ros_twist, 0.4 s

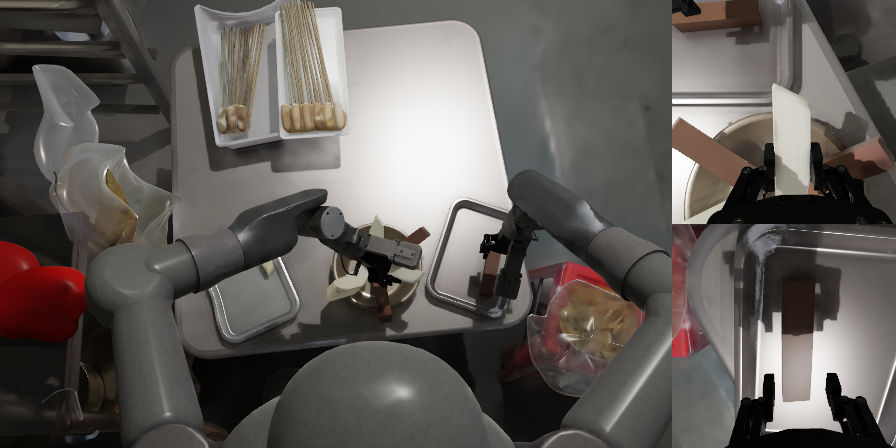R 408 -298 73, -13 4 -99, 24 97 0, 41. L 362 -77 120, -18 -61 -77, -94 33 -4, 26. Camera 78 29 1347, 30 1 -95, 0 -100 -1

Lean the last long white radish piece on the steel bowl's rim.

right_twist: {linear: {x: -0.005, y: -0.003, z: -0.003}, angular: {x: 0.00, y: 0.01, z: 0.00}}
right_gripper: {position: 0.042}
left_twist: {linear: {x: 0.001, y: -0.035, z: -0.018}, angular: {x: -0.07, y: 0.03, z: -0.08}}
left_gripper: {position: 0.019}
